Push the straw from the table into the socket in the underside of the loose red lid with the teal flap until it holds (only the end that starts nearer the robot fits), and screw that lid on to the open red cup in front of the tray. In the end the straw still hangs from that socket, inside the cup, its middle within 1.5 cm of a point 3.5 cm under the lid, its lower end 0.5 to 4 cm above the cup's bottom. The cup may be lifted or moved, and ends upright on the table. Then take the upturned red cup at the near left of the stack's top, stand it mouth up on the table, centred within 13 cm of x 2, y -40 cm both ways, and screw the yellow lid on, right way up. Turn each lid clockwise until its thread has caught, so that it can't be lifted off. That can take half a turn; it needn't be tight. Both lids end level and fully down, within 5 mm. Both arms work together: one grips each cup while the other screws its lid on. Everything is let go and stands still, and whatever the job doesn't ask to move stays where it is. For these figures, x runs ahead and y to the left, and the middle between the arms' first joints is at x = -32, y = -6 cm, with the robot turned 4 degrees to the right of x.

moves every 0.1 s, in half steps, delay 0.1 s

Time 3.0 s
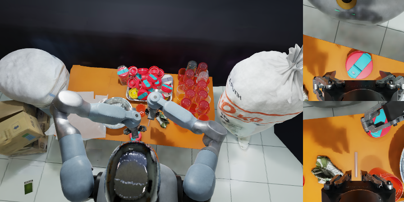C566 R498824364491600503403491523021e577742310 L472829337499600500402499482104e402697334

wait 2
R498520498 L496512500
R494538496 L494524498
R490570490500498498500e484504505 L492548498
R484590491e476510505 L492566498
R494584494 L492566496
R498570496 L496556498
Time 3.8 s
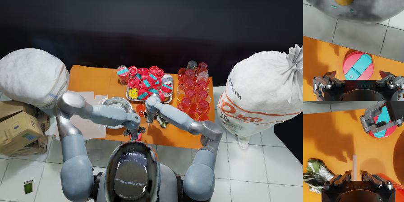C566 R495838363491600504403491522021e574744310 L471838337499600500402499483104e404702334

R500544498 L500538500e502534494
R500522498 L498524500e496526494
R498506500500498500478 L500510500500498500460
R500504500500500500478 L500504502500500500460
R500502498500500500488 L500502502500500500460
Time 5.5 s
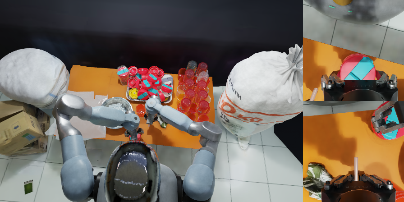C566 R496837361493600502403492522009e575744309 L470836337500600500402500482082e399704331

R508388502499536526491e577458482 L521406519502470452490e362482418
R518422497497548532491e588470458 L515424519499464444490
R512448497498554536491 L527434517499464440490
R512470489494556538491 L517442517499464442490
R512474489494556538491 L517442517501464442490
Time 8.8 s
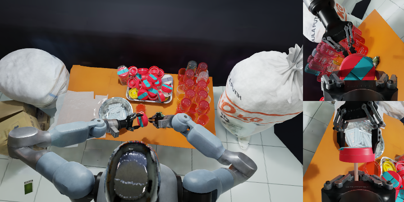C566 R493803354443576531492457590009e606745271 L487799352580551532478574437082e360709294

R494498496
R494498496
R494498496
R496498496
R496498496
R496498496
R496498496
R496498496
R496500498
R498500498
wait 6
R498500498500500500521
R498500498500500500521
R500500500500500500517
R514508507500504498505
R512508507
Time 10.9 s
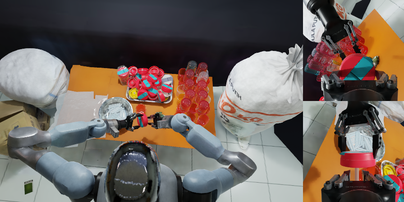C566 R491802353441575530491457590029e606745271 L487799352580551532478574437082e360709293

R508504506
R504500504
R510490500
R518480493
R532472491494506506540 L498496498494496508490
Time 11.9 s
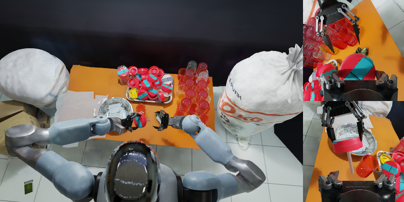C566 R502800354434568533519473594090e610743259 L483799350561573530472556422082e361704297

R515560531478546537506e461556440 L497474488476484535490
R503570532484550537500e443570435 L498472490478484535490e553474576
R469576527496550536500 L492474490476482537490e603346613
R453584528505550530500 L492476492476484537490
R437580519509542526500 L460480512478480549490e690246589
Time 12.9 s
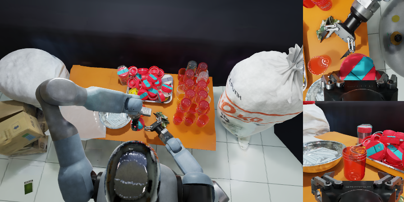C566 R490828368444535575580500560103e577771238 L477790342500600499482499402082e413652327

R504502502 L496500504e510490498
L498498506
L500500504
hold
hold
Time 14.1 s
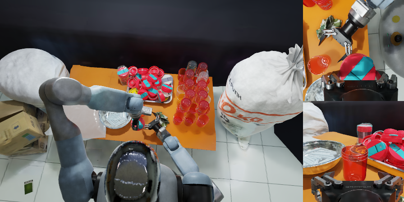C566 R487830374444534575580501559103e571773242 L477790343500600499483499402082e418648326

R460528552
R470524539 Le536472488
R477518527 Le544468488
R488512511498500498460 L496498504
R494506502498500498460
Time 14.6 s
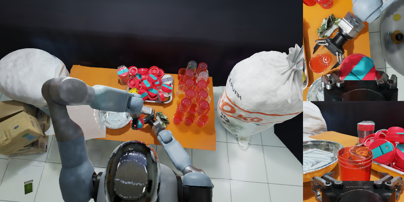C566 R479835384444535575580501559098e562776253 L477790343499600499482499402082e424644324

R498502498500500500460e508498506
R498500498500500500460e508498506
R500502498500498500460
R498502500500500500460
R500500500500500500460
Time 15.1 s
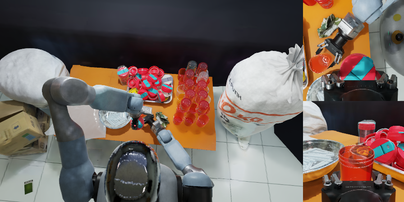C566 R478836384444535575580501560071e563776254 L477790343499600499483499402082e425643324

R500482496
R498464492
R491468442500492500490
R487482394502486500490 Le514492495
R484500361500480500490 Le516490495
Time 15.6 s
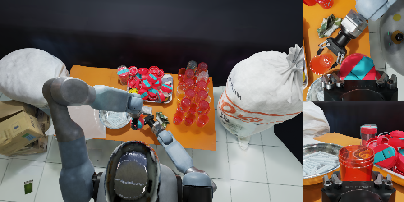C566 R478831377442535573579500562071e567775249 L477790343499600499483499401082e425643324

R477496353498480502490
R482502379500484502490
R483508401500486502490
R492520446500492500490 L500508500
R497530482e485504489 L500514500
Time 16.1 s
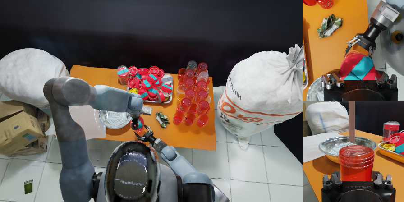C566 R475832348432535565569500572071e577770234 L477790343499600500483499402082e427642324

R498520498e484506495 L500540498
R502508500 L502562502
L500574498
L500576500
L500562502e497560530
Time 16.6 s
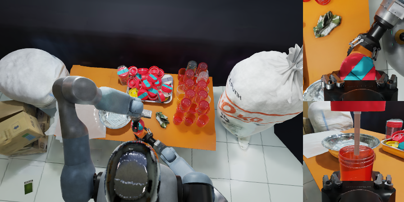C566 R474835347432535564568500573071e575771233 L477802343499600500483499401082e429650329

L500546500e491550522
L504522502
L502508502
L502500506
L502500506
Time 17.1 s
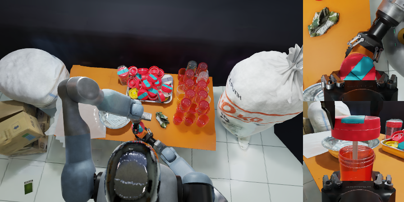C566 R474835347432535564568500573071e575770233 L477810343499600499483499402082e429659333

L502500504
hold
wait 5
L500514502
L498528504
L496544504
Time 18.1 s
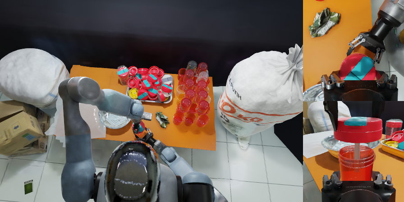C566 R474835347432535564569500573071e576770233 L477812343500600499483499402082e429660334

L496552504
L496540500e493542512
L496526500e488532509
L500512502500498500508
L500504502
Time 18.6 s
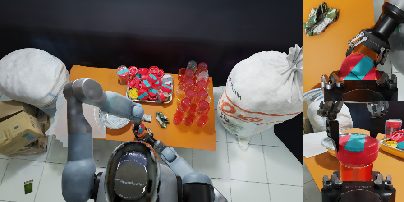C566 R475835347432535564569500573071e576770233 L477821344499600499483499402082e429669337

L500504502
L498508502
L498510502
L498514502
L498510502
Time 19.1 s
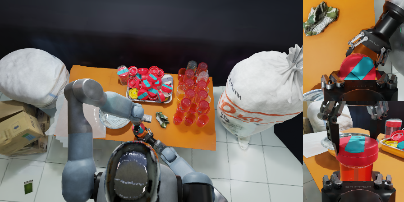C566 R475836347432535564569500573071e576770233 L477822344499600499483499401082e429670337

L498506502
L498502502
L498502502
L496502502
L496502502
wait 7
L498502502500514500500
L498502502500526500500
L496502502500546500500
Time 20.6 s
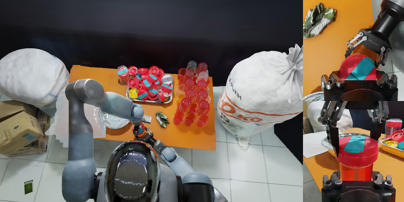C566 R475836347432535564569500573071e576770233 L477823344500600499476499403082e430670337

L496502502500562500500e500502500
L496502504502566502500e488508503
L498502502500564500500
L498502504500568500500
L496502504502568502500e492508502
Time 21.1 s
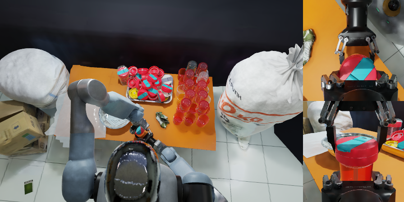C566 R474836347432535564569500573071e575770233 L477824344500600499422499437082e433670337

L496502506502566502500e472518503
L502502502500564498500
R502504500 L502500502500566500500
R504506500 L502498502500568500500e484510503
R502506500 L502498502500568500500e462522504
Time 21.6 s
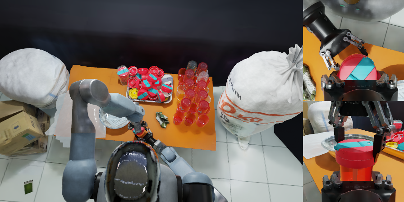C566 R474835347432535564569500573071e575770233 L476825344499600500400499491082e434670337

R502506498 L504502502500564498500
R502506498 L504500502500566500500
L502500502500566500500e476518501
L502498502500568500500e454528504
L504500502500564498500
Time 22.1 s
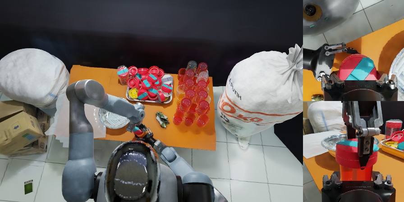C566 R474835347432535564569500573071e575770233 L476826344499600500419499558082e429674338

L504500504502564498500
L502498502502562500500e484510501
L502496502500542500500e478516501
L506498502500520498500
L504498504500508500500
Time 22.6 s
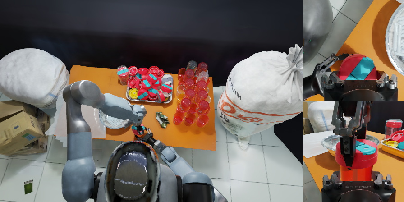C566 R474835347432535564569500573071e575770233 L477826344500600501452499588082e425676338

L504496502
L504488502
L504482502
L504484502e488494497
R504506500 L506490502e488498499
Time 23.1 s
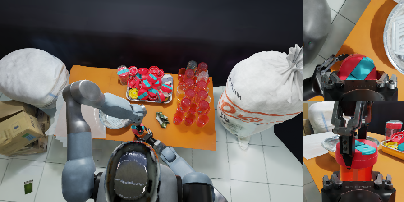C566 R474834347431534564569500573071e575771233 L476825344499600500453499588082e425675338

R506508500 L508494502
R506510498 L508494502
R506510498 L508494502
R506508498 L508494502
R504510498 L506494500
R504510498 L506496500
R504510496 L506498500
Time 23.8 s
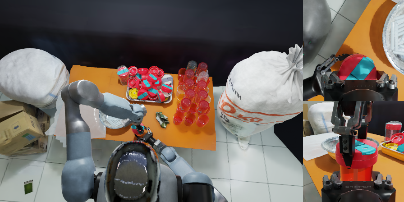C566 R474834348431534565569500573071e575771233 L476824345499600501453499588082e424676338

R504512496 L504498498
R504512496
R504512494
R504512494
R502512494 L502508500
R502512496 L502516500
R502510496498500498524 L502514500500500498522
R500506496498500500524 L500508500500500500522
R498498498500500502521 L488506503502500502516
R498496502500500502506 L482508503502500504505
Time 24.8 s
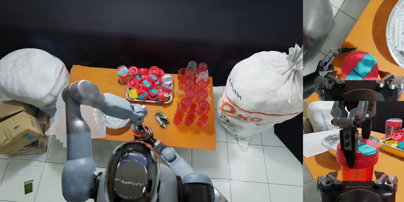C566 R475836347432535564569500573091e575770233 L479825344502600501453500588101e424676338

R498496502 L480508501
L480508503
L486506503
R512492491 L492498502
R523486479 L494492502
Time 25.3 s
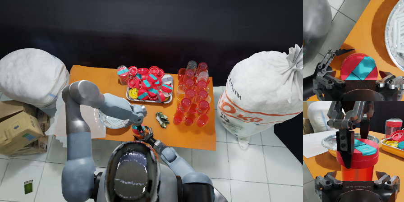C566 R475835347432535564569501573094e577769232 L478825344500600501453499588103e424676338

R556474455502500496500 L496476502
R579460442506502494500 L498462498
R593448466523504473500 L502446502
R590442492538502454500 L500436502
R581434514546502450500 L497434522502500496500
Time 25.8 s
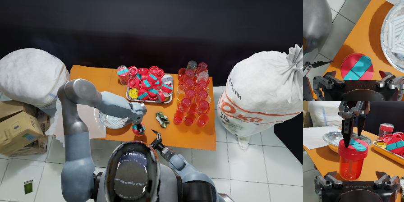C566 R492828338438538569568482571094e589759223 L477817345500600501453499588103e422670336

R579440524546504448500e529464473 L494440538502500494500
R575444527546504448500e521470475 L489462561506498492460e483464483
R579446526546504446500 L487482575508496490460e490478490
R579452524544504444500 L478494581508496492460
R575454527544504444500 L480496583508496492460
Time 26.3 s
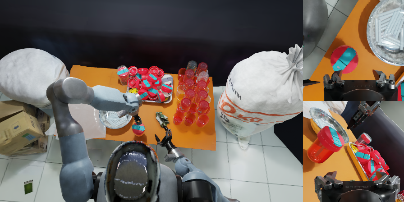C566 R512813344458531585545426549094e598750218 L475807357507600504452499588069e417662333

R571462527541502442500 L484498581506496490460
R571470525537502438500 L484500579506496490470
R567478525533504436500 L482500581508494492485e498504502
R561482525533504436500e504498504 L482500581508494492495e502506502
R557490523529502435500e496504500 L482504581506496492500
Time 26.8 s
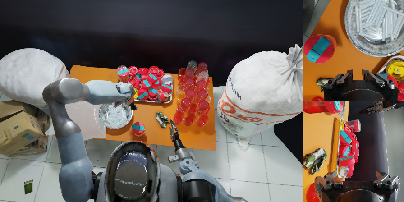C566 R530804350474517595494401516094e603746220 L472806376515598510450499586021e413664332

R563500525525506435500 L482508581506496492500
R559502527525506433500 L486520579506498494500
R551508526523506433500e484520501 L489528577504498494500
R547514526519508431500e472528491 L495540570
R553520526517512431500 L495546568
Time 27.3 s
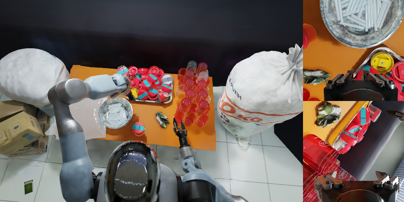C566 R542804356484506599437423495094e601749222 L469810395522597513448500586021e414672335

R551518526517510431500 L501550558
R547520526517510431500e454538492 L500550554e521568513
R547522524517512433500e439546483 L500542544e514562509
R555524524515514433500 L502534538
R545522518510510450500 L501522526
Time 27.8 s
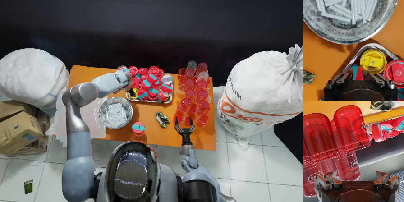C566 R554808363494495600401484494094e590758221 L470822408522597513448500586021e421687339

R533514517508506466500e468522501 L501514518
R518508507503502484500e476514495 L500506510
R514506501 L500502504
R508500500
hold
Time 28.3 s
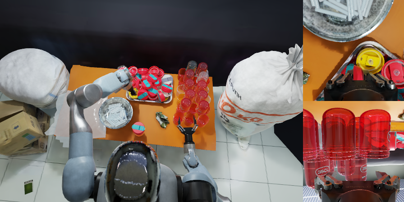C566 R557810365496492600400498496094e586761221 L470824410522597514448500585021e423691339

hold
hold
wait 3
R499500514 L500514502
R497498528 L500526502
R494494552 L502554502
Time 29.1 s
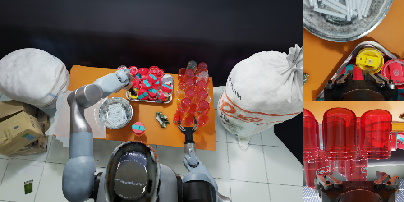C566 R558810367496493600400499496094e585762222 L470826411522597514448499585021e424693339

R493496566 L502572506
R491494574 L502566504e510570496
R493496574 L502548506e504558494
R493496558 L508526510
R496498542 L506518506
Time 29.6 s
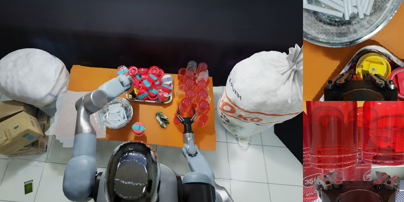C566 R557808383496492600400499496094e583767232 L471839411522597514448499586021e427706339

R495502518500500500460 L504508504502498500480
R496502506500500500460 L502502502502498498480
R496504500500500500460 L502500498500500498489
R496504500500500500460
R496504500500500500460
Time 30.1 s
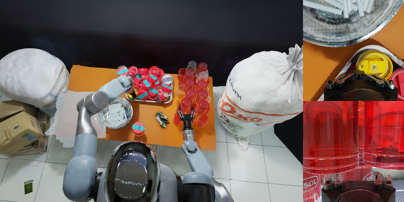C566 R557808387496492600400499496072e582768236 L471841412522596515448499585001e428709338

R496504498500500500460
R498504498
hold
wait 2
R498486500 L494496496
R498470500 L488494491
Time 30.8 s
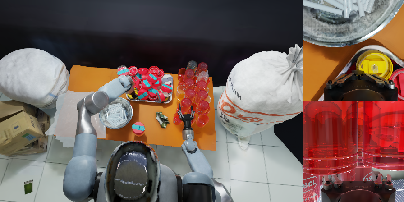C566 R557808387496492600400499496072e583767235 L471841412522596514448499585001e427708338

R498452466497494518490 L488478491
R501440434494490534490 L492464492
R498452412488488551490 L494446496
R492460406485486565490 L496440498e464454500
R491472424485488569490e514454421 L489426486e448440494
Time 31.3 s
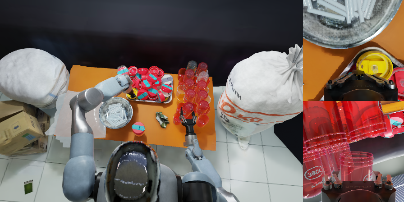C566 R556801370490501599408461491072e591757222 L468831410522597514448499585001e419698338

R496480448485492567490e491474434 L487414473
R500488462483496569490 L488406458496498494500
R503490468483496569490 L496406448492496490500
R499490470483496567490 L511422437481492477500
R501494470481496567490 L531434431472488465500
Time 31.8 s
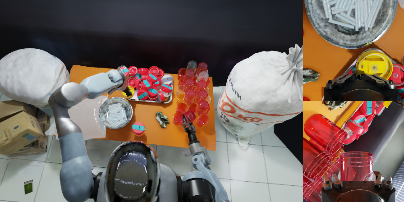C566 R555800360482509598446416498072e593750210 L466812401527596510445507583001e406683335

R501494470481496569490 L535454434468482461500e459490482
R501494470483496569490 L541464438468480459500e469504487
R501496470483496567490 L537474440466482459500
R505502472481498567490 L535478438464482460500
R505508476479498567490 L539478442466480459500
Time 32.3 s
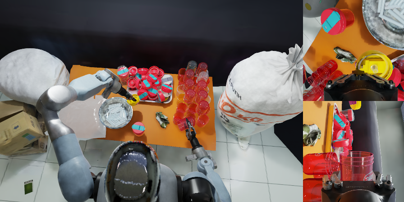C566 R553801351470512595510402515072e593746205 L476800383560579490444550566001e396683330

R503516478477498565490 L541474442466480459500
R503526482475498563490 L543476438464482460500e477540489
R503532484473496565490 L543476436464482458500e481544489
R499536486473496565490 L539478436464482460500
R499540486471498563490 L539480434464482460500
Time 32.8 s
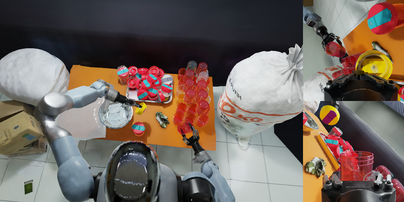C566 R553808345460512591565433537072e595745206 L488792368587546483462585535001e389694327

R497540486471496565490 L545474434464482458500
R497540486473496563490 L543476434464482458500
R499552488475496557490 L555480433468484463500
R497564486474496553490 L569482433470486467500
R502572494485498529490e453554516 L576486447483494481500
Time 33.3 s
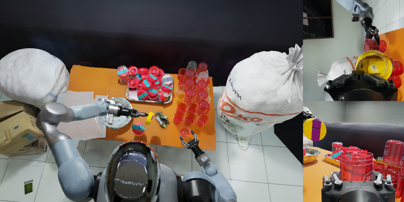C566 R552819341452508587587492549072e598748214 L500786353599508491492600503001e385708323

R504572500496500506490e424568499 L576496458494500492500
R512548507 L555494479
R518526509 L535498482
R510506510502500498524e478516501 L514502493
R506502506500500498524e486510497 L506498498
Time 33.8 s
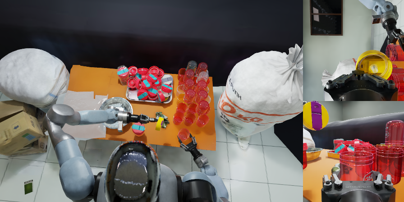C566 R552832340450508586587501550072e588758217 L513785346600501492499600498001e389714324

R508500504500502500521
R506496504502502500506
R504496506
R504494506
R504496504
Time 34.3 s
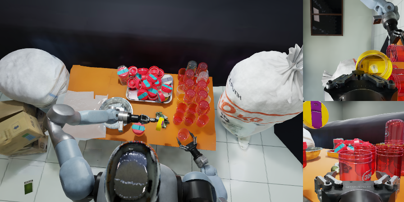C566 R552832340450508586587501550094e586759216 L513784346600501492499600498001e389714324

hold
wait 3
R500484500
R500468500
R498432500
R498402500e497466438
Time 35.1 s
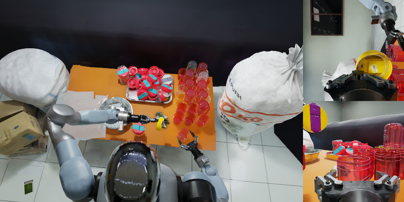C566 R553828341451508587587501549094e588757214 L514784346600501492499600498001e389714324

R470388497502478502509e508468460
R448386496504462504509
R430406499506446504506
R412428494506434506500e542508578
R408444498504434504500e520528591
